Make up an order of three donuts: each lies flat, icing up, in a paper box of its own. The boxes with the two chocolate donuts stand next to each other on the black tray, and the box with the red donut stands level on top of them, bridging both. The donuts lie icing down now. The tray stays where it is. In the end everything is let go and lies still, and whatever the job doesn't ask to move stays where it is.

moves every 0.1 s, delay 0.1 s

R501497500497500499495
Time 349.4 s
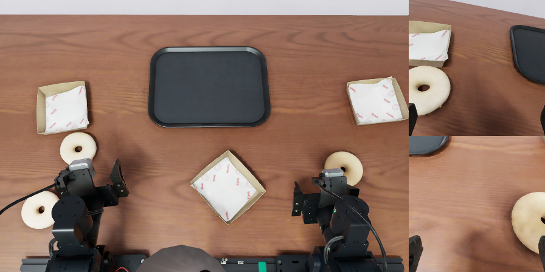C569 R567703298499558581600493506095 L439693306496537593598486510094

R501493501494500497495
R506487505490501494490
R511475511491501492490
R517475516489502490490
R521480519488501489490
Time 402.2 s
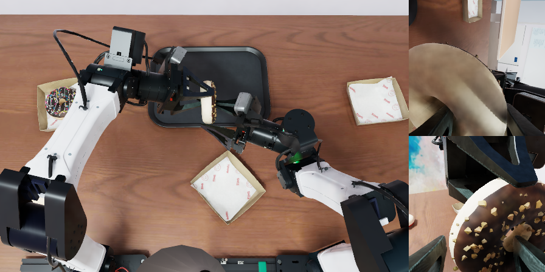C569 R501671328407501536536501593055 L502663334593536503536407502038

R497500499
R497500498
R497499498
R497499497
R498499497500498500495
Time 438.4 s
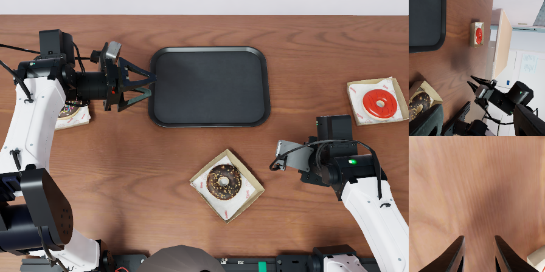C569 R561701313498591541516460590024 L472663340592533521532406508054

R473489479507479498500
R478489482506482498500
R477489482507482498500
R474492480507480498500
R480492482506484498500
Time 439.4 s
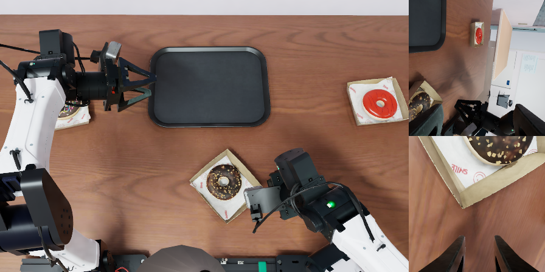C569 R540704296480591537471458586024 L472663340592533521532406508054

R482496485507485499500
R485496490508488500500
R487496494508490500500
R488496494508491501500
R490495496508492501500
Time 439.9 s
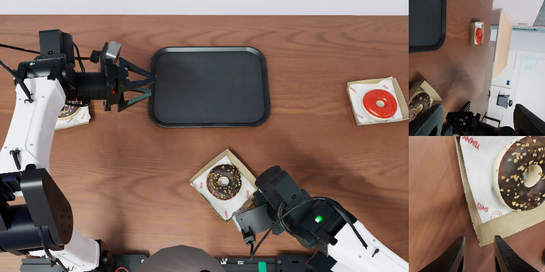C569 R531707288473591531452459578024 L472663340592533521532406508054

R492495498507494501500
R494495501507495501500
R496496503507496501500
R497498503506496501500
R498498502506495500500
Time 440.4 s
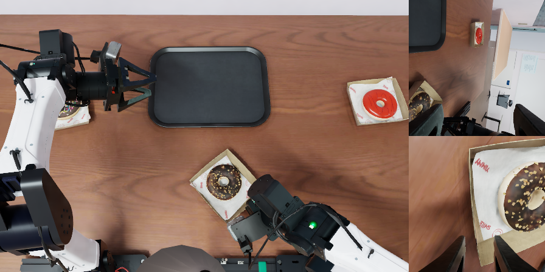C569 R528709285470591530446458573024 L472663340592533521532406508054

R497498502507494500500
R497496503507495501500
R498493504506497501500
R499491505506498501500
R499490505506498501500
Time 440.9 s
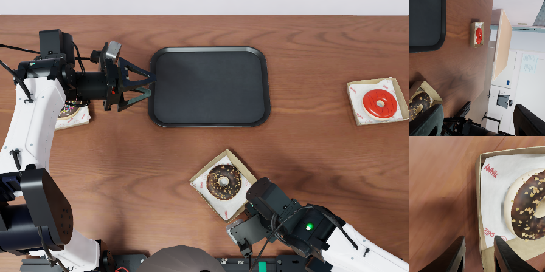C569 R527712284470591529443458571024 L472663340592533521532406508054

R498490505506498502500
R498490505506498502500
R499490505506499502500
R499492504505499501500
R500495503503500500500
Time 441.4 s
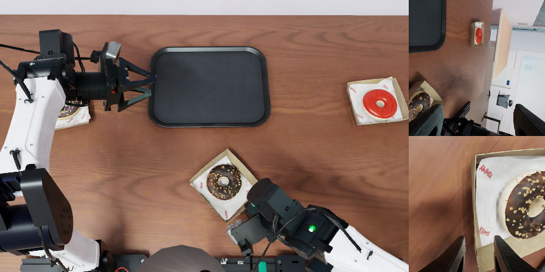C569 R527710285468589532443455568024 L472663340592533521532406508054

R500498502
R500498502
R499498501
R499498501
hold
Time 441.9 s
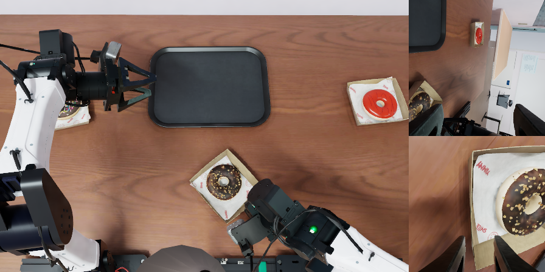C569 R527710285468589533442454568024 L472663340592533521532406508054

R499498501
R499498501
R499498501
hold
R499498501
hold
R498507502498500498500 L499496500502502502493
R498515503496500495500 L497492500505504504493
R498519503495500494500 L491489504513506506486
R498518501495500494500 L485487507521507509486
R498514502497500496500 L479491506526509512486
R498512502497500497500 L476497506528510514488
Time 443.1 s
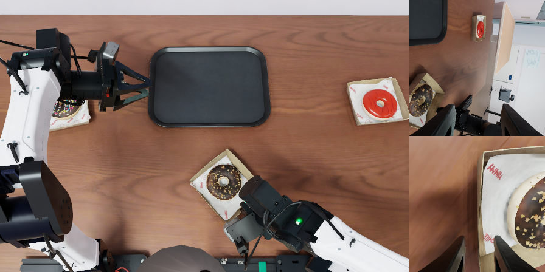C569 R526716286474592528439462570024 L470661338592535517535406506033

R498510502498500497500 L474502506529512517492
R499509501498500497500 L473506505529512519500
R498506502499500499494 L472509504527513521500
R498503503500501500494 L471510503525513522500
R498502502500500500487 L470513503522514523500
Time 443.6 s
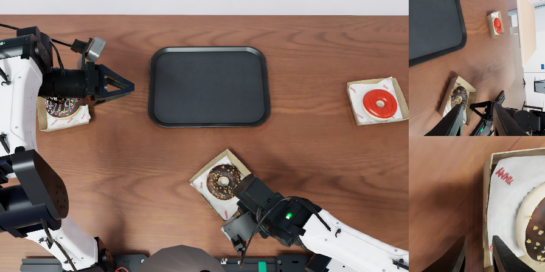C569 R526719287477594526438465571019 L459663338586548517551417475023

R499502501500500500488 L469514502520514524500
R499502501500500500491 L469516502518514524500
R499502501500500500495 L468516501517514525500
R500502500 L468517501515514525500
R501503500 L467517500514513525500
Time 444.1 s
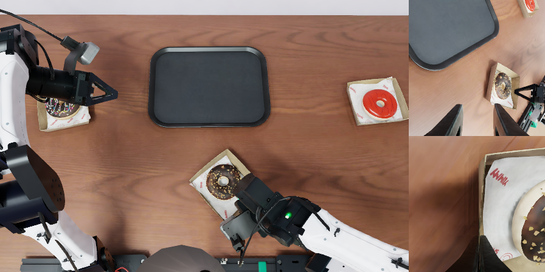C569 R525719287476593527439464571002 L449670337574565515563439453023

R500495500502500501500 L466518501513514525500
R500488500504500504499 L466518501512514525500
R500478500506500507499 L465519501511514526500
R500471501508500509499 L465520500510514526500
R500468510506504506499 L465521498508514525500
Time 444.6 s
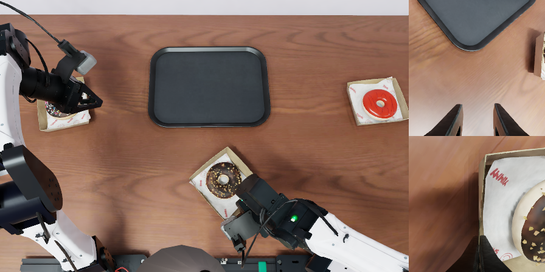C569 R525714287471591531441458569002 L437677338556581515568465436023

R498466520503508503499 L466521495507515524500
R497473520502507502499 L474514495505511518500
R497480527501508501499 L477511495505510517500
R501486532499510500499 L478510496506510516500
R500486538499511500499 L477509496506510517500
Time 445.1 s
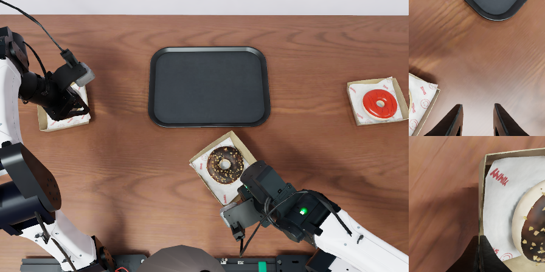C569 R525705296474590535449456574002 L429686337541590513563482425023

R498486541500511501499 L476507495507510517500
R497489541499510501499 L476506496508511518500
R497490542499510501499 L477506496507511517500
R496491543500510501499 L477506496507511517500
R496492544500511502499 L477507496507511517500
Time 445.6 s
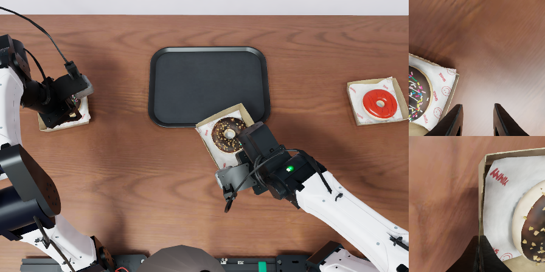C569 R524702312480591537459458581002 L422692337529595515556496417023

R497494544500511501499 L477506495507511517500
R498496545500513501499 L477506495507511517500
R498497545500513501499 L477507496508511517500
R499498544500514501499 L478507496507510516500
R500501544500514501499 L479507495507510516500
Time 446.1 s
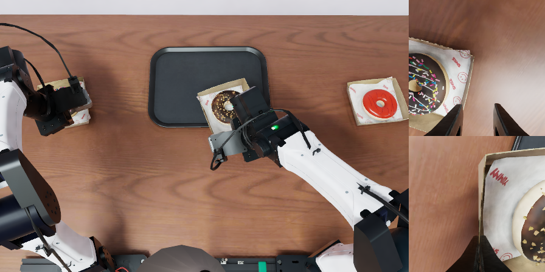C569 R522701332486592538471460587002 L415699336514597521543514411023

R501503544499514500499 L480507496507510516500
R502505543499514500499 L480506496507510516500
R503508540499514500499 L482506497507510515500
R503509535499513500499 L484505497506509514500
R504510529499512500499 L487503497505508513500
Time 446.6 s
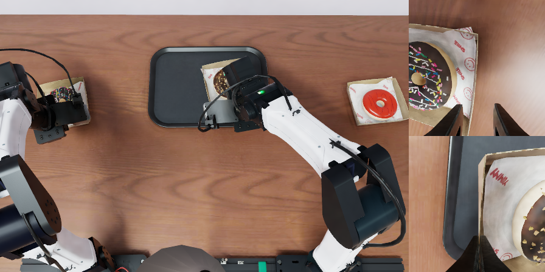C569 R521704349492592538484461591002 L409706336503596529528527408023

R504508524499511500499 L488500497505506511500
R504506519500509500499 L489498498505505510500
R504503513500507500499 L491494499503502508500
R504504509500506500499 L492494499503502507500
R504505508500506500499 L492494500504501507500
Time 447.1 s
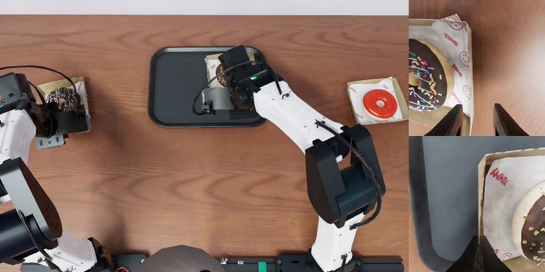C569 R521707355495592538491462592002 L408709335498595533520532407023

R504508507500506500499 L493495500504501507500
R504509508500506500499 L493495500503501507500
R503508509500506500499 L493495500503501507500
R503506510501506500499 L493495500503501507500
R503504509501506500499 L493494500503501506500
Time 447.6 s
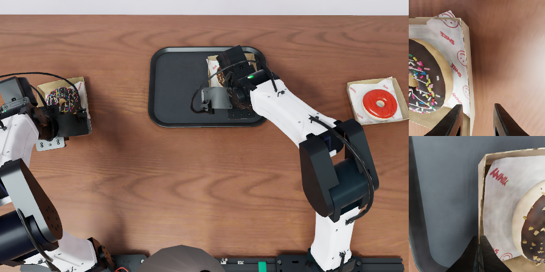C569 R521711357497593537494463593002 L407711335496594535516535408023

R503502507501505500499 L494492501503501506500
R503500506501504501499 L494491501503500505500
R503499505501503501499 L494490501503499505500
R503499505501503501499 L494490502502499504500
R502500504 L494490502502499504500
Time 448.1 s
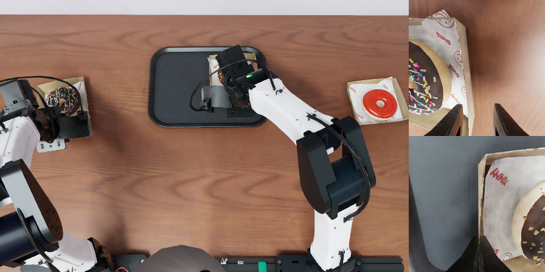C569 R521711358498593537496463593002 L407711334495593535514536408023

R501500502 L495491502502499504500
L496493502502499503500
L497496501
hold
hold
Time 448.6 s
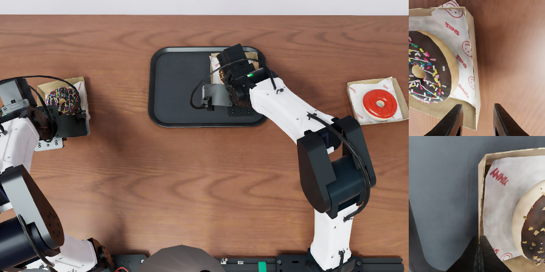C569 R521711358498593537498462593002 L405709335491592537514538409023

hold
R500510502499500499499 L503506503500497496500
R500519503 L505511505500495493500
R500521502498500498499 L505519506499495492500
R502518498497500498499 L506527508498497491500
R502513497497500499499 L506528506497499492500
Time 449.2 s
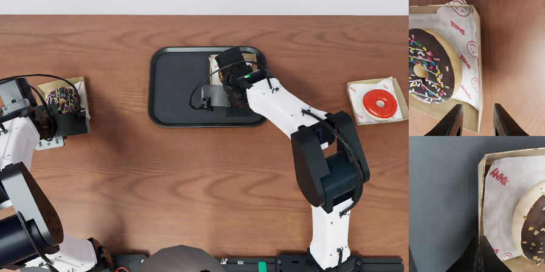C569 R521717360499593536498464593002 L405712337492592538518539410023

R501509498 L506524504498500493500
R500506498 L505518504499500494500
R500505497 L505517503498500494500
R501505496498500499519 L505517501498500495500
R501505496498500499519 L504514502498499495500
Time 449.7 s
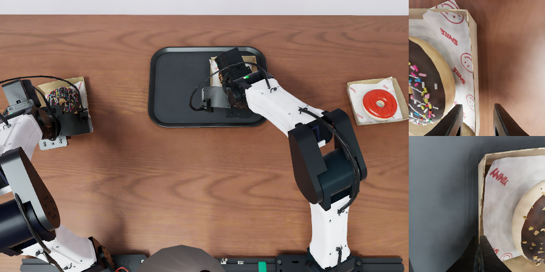C569 R521718360499593536498464593007 L405717338495593537518537409023

R500496497500500500512 L504510503500499496495
R499487497501499501500 L504510503500499496495
R499481496 L504509502500500496487
R499475494502499502500 L506510500498500495488
R498463493503499503500 L506511499498500495492
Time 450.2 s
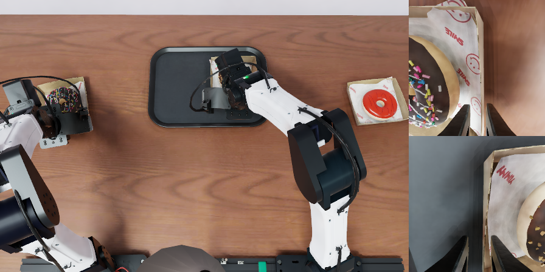C569 R522719359500594535498465594019 L405717340494592539518539410009

R498451492505498505500 L505510499498500495495
R503447495505504505500 L506510499498500495500
R510449498505510505500 L505510499498500495500
R523458500503516504500 L505501500500500497500
R533463501503521504500 L504492501502500498500
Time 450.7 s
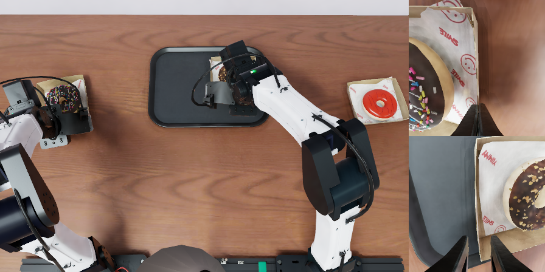C569 R525707357501594535506465594019 L405717340495592539519539410001

R529468501504518503500 L503490501
R531470502505518503500 L504482501504499499499
R534472500504519503500 L503474502506499500499
R531474499504517503500 L503472502506499500499
R533475500504518502500 L511465505505501501499
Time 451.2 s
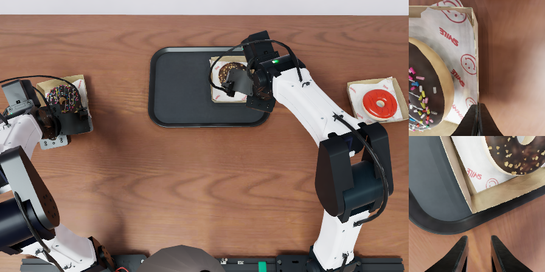C569 R540702358509594533530466589019 L406715339497592540520540410001

R535477499504519502500 L520461508504502501499
R530478499504516502500 L519460513505502502499
R529478499504516502500 L525458521508503503499
R527479498504515502500 L530462520507502503499
R529479499504515502500 L537465519506502503499
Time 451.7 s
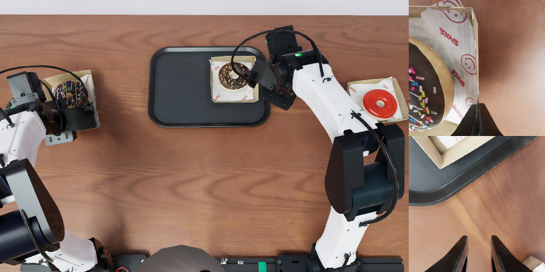C569 R553701358515594530549467581019 L416708340501592538518537409001

R523479499505512501500 L527469517506501504499
R523480500505512501500 L527470517506500504499
R524481499504513501500 L530471516506500504499
R529482499504515501500 L537471518506501503499
R523483499504513501500 L528472516506500503499
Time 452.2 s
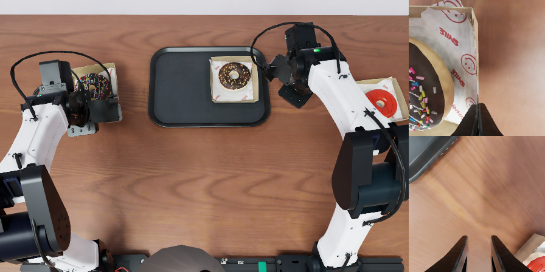C569 R564700358520594527563467570019 L431705343503593537513537408001

R523486498503513501500 L528474517506500503499
R524489498502513501500 L531476517506500503499
R529490499502515501500 L539479518505501503499
R523493498501512500500 L530482515504500502499
R523498498500512500500 L530487515503499502500
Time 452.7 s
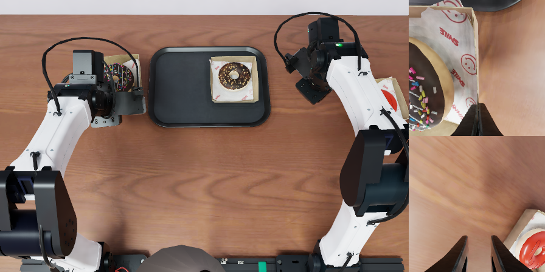C569 R575697359524594526575466556019 L446701348505592539509539408001

R524503497499513500500 L532489515503500502500
R529505497499515501500 L540488517504501502500
R523505496498512500500 L531488514504500502500
R522505497499512500500 L531489514504500502500
R523505498499513501500 L533491515504500502500
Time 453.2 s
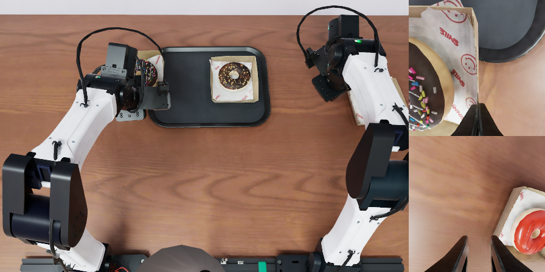C569 R584699359527594522583466544019 L458701351506592538507538408001

R528507498499515501500 L541492517504501502500
R523506497498513501500 L533492514503500502500
R521509497498513500500 L531494514504500502500
R518510498499512500500 L529495514504500502500
R519511497499512500500 L531496514504501501500
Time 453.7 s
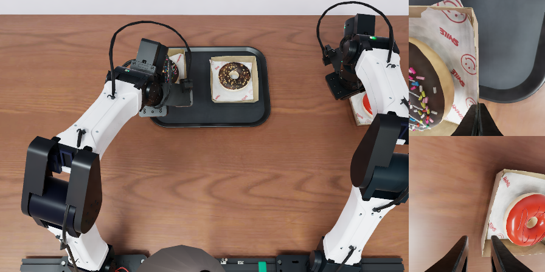C569 R595702359529594515591468527019 L473703354507593537504537407001

R517509497499511500500 L529495514505501501500
R514507498499509500500 L524494513505500501500
R508503498499505500500 L516490512505499501500
R505505497499504500500 L512492512506499501500
R503506497499504500500 L510493511506500501500
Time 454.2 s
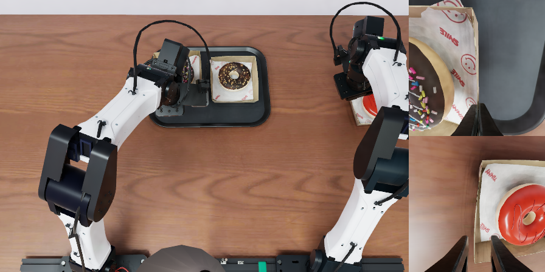C569 R600705359530595512593468518019 L480706356509593536503536407001

R503507497499504500500 L510496510505500502500
R503508497499504500500 L510497508504501502500
R504507497499504500500 L510497509505501502500
R504507497499504500500 L511495510506501501500
R504508498499504500500 L510495509505501501500
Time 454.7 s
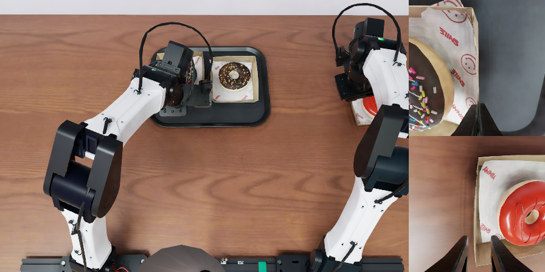C569 R601707358530595510594469513019 L483709357509593537502537407001

R503506498499503500500 L508495507504500502500
R502504499 L506493506504500502500
L506490507505500502500
L506489507505500501500
L505489507505500501500
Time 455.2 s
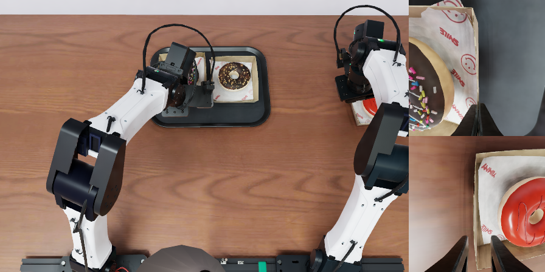C569 R602709358530595509594469511019 L483710357509593536502536407001

L505489507505500501500
L504489507504500501500
L503491506504500501500
L501493504
L500497501
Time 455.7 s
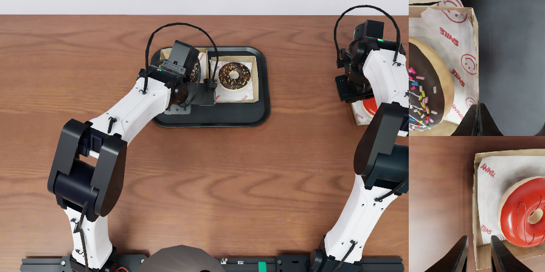C569 R602709358531595509594469511019 L485708359508592539501539408001

L500497500
L500498500
L501498500
L501498500
L501498500
L500498500
L500498500
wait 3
R500506500499500500500 L500505501499500500500
R500512499498500500500 L500512502499499501500
R501516499497501500500 L499519502497499501500
R502518499496501499500 L499526500495499502500
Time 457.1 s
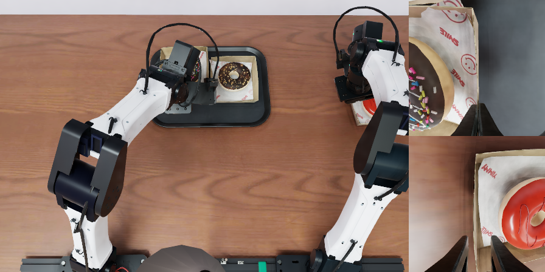C569 R602711358531595508594469511019 L485708359508591541501541409001

R502517499497501499500 L498531498494499502500
R503515500498501499500 L498530499494499502500
R502513501499501499500 L498525498495499502500
R502513500498501499500 L498524498495499502500
R502512499 L498520498496500502500
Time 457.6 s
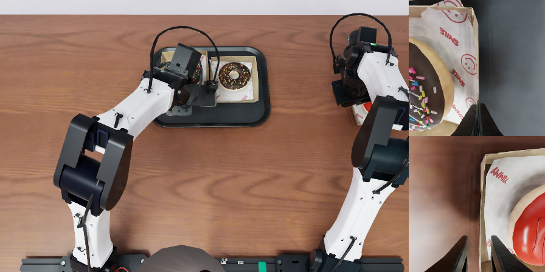C569 R603717358531595504594468511019 L485713360507592538502538408001

R502509499499501499500 L498517498497500502500
R503504500499501498500 L498515498497500502520
R504502499499501497500 L498516497496500502520
R503502499499500497493 L498508497497500501513
R502501499500500498493 L498499497499500500500
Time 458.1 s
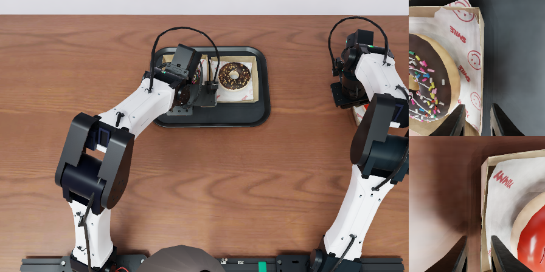C569 R604720358534594502594466511017 L485714360507592538502538408020

R501501499500500499489 L498493496
R500501498499500499491 L497487494
R499501498499500500494 L497475492501500499500
R499502498 L498463493503501498500
R499492499501499500500 L496466498504500497500
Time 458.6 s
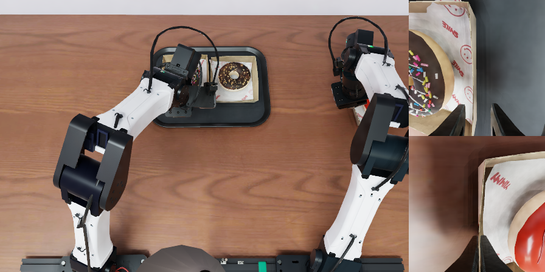C569 R605720358535594502593465510003 L484712358506593537501537407020

R499482500503499499500 L494476503504499497500
R499473500504499499498 L491487506502498498500
R498464499505498499498 L490491507501497499500
R488454500506492499498 L484488512502496498500
R479445502506486499498 L479487515503494498500
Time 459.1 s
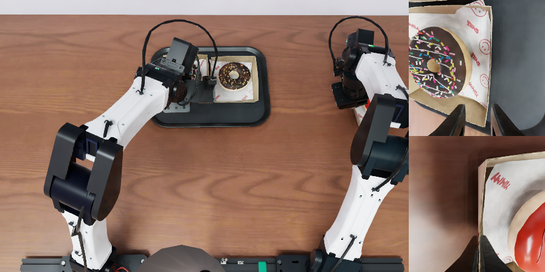C569 R605717358535594503593465510003 L483704359507591542503541409020

R467449501505481499498 L477488514502494498500
R456460499503478500498 L479488513502495498500
R453471497501478500498 L482488512502496498500
R452476496500478500498 L482489510502496498500
R453477495501478501498 L480489510502495499500
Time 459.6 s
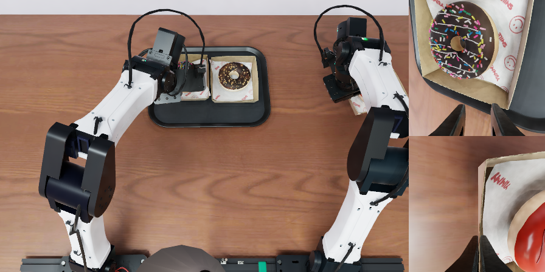C569 R594705359535593513589462527003 L477701364506589545510544411020

R454477495501479501498 L480489510502495498500
R453477496502479501498 L479487511503495498500
R452478496502479501498 L478487511503495498500
R453480495502480501498 L480486511503495498500
R452481495502479502498 L479484512503495498500
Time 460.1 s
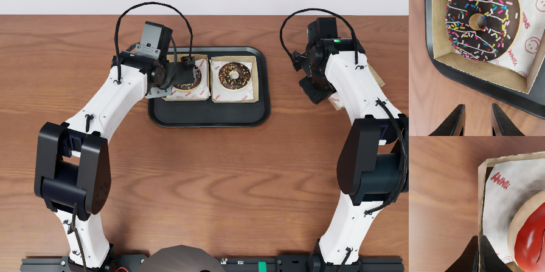C569 R577701359532593520579462548003 L471699368504588547515546413020

R451482495502479502498 L479484512504495498500
R453482495502479502498 L478486510503495499500
R452483494502479502498 L478487508502495499500
R451483494502479502498 L478485510503495499500
R453484494502479502498 L478487509503495499500
